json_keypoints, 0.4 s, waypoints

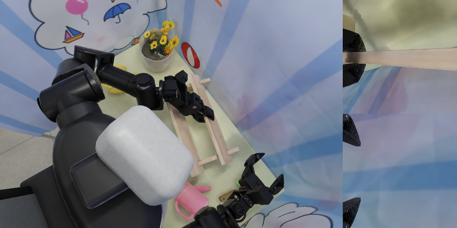R 479 -230 216, 95 13 -29, 13 -99 -2, 92. L 372 39 170, 44 -57 -69, 76 -17 63, 16. Camera 133 -48 1047, 12 21 -97, 86 -50 0
{"right": {"points": [365.5, -246.2, 250.6, 471.9, -174.5, 217.2, 486.9, -285.9, 215.1]}, "left": {"points": [319.0, 107.5, 252.4, 386.0, 35.6, 181.2, 358.5, 41.6, 158.5]}}

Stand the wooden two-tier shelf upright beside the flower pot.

{"left": {"points": [297.4, 122.9, 235.3, 386.6, 56.2, 189.6, 376.4, 57.2, 172.5]}}
